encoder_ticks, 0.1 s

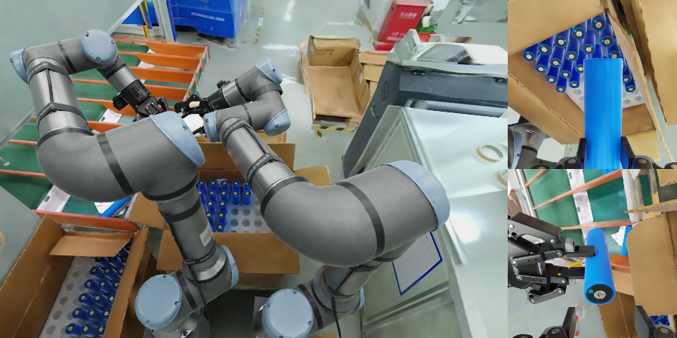R joints -61 -95 -101 -50 141 48, 468 183 497, -15 80 -58, -22 -60 -77, 56. L joints -52 -107 -72 -126 71 -26, 492 266 450, -22 -59 -78, 94 -35 0, 33. Camera -124 -67 1063, 62 4 -79, 10 -99 3
1354,965,899,1478,3649,2595,56,1457,835,1226,616,2854,1754,33

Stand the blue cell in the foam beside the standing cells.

1355,962,900,1480,3651,2595,56,1458,838,1224,614,2852,1752,0
